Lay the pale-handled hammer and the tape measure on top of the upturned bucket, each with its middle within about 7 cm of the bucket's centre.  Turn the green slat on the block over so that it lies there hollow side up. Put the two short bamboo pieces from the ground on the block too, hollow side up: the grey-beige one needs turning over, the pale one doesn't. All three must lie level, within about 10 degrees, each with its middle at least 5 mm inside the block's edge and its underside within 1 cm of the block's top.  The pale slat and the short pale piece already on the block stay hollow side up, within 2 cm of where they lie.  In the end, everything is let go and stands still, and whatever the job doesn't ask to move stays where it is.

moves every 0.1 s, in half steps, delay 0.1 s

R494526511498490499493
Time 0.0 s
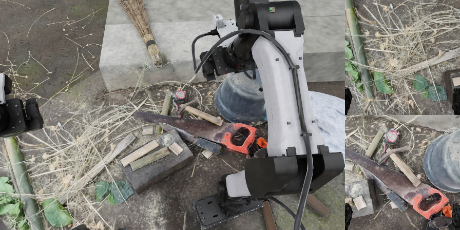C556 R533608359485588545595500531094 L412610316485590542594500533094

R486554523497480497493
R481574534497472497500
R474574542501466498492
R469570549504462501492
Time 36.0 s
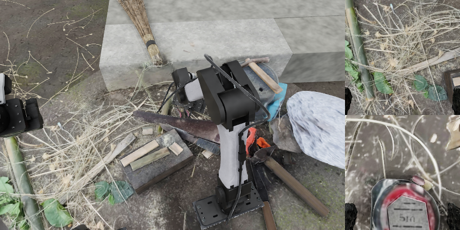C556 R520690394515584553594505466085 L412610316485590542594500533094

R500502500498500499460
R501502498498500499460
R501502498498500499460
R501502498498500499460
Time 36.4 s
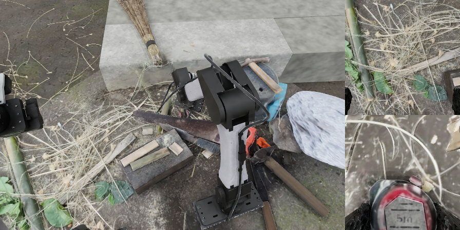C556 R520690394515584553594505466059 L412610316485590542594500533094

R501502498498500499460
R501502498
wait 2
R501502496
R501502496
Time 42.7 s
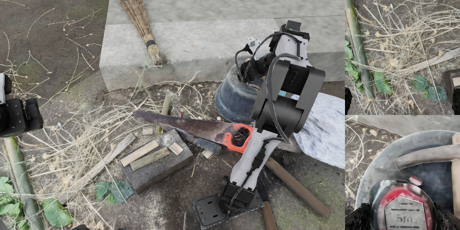C556 R568651395473586543590507543059 L412610316485590542594500533094

R486494510510496508490
R487494508508496507490
R487494508508496507490
R487494508508496507490
R487494508508496507490
R487494508508496507490
R489496507509496505490
R492496506507496504490
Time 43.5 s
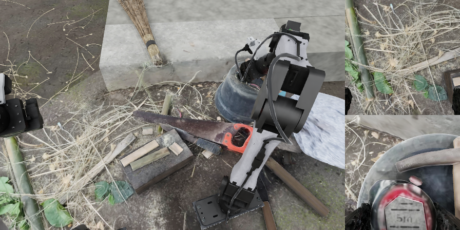C556 R567651396471585544589507544059 L412610316485590542594500533094

R494494504
R497494503
R497494501
R497494501
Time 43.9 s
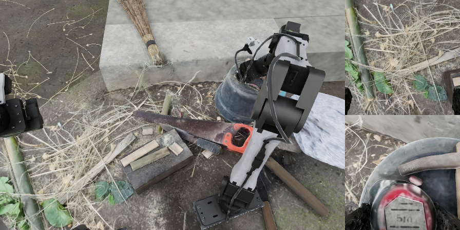C556 R567651396470584545589508545059 L412610316485590542594500533094

R499494502
R499496502
R499494502
R499496502
R499494502
R499496502
R499494502
R499494502
R499494502503500499515
R499496502503500499515
R499496502503500499514
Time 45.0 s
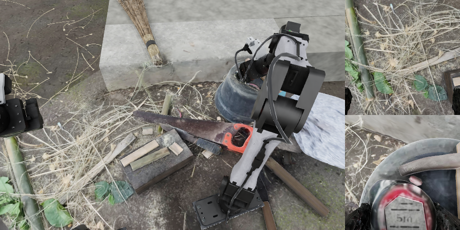C556 R567651396470584545589508545066 L412610316485590542594500533094

R498496499
R499498497
R497498495
R497498495
R497498495
R497498495
R497498495
R497498495
R497498495
R497498495
R497498495
R499498496
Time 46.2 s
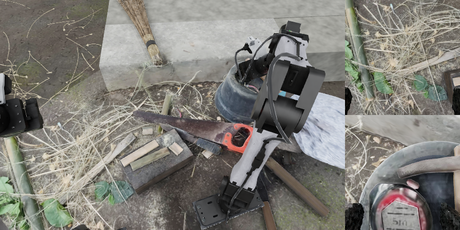C556 R567650397470583546589507545073 L412610316485590542594500533094

R501496496
R501494498
R501494498
R501494498
R501486498 L526514504493514502495
R501476498 L552530508486526506495
R501474498 L554532507486526506500
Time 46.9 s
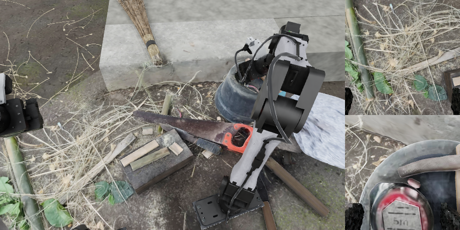C556 R567651397469584546589508545073 L413611316486590541595501531091

R500464500 L559538505480530508495
R501454503 L558536502482532511495
R502456501 L551532500484528512500
R501458498502494501500 L553538498480530510495
